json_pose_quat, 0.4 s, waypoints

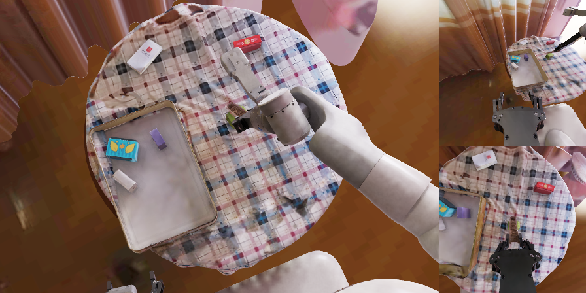R 497 -123 94, 39 7 -92, 19 -98 0, 26. L 257 214 194, 80 -13 -58, -17 -99 -1, 70. Camera 146 89 1277, 25 -11 -96, -40 -92 0
{"right": {"position": [0.497, -0.123, 0.094], "rotation": [0.017, -0.975, -0.096, -0.200], "gripper": 0.026}, "left": {"position": [0.257, 0.214, 0.194], "rotation": [0.033, 0.885, -0.079, 0.458], "gripper": 0.070}}

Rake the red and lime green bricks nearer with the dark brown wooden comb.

{"right": {"position": [0.521, -0.166, 0.124], "rotation": [0.012, -0.969, -0.057, -0.239], "gripper": 0.008}}
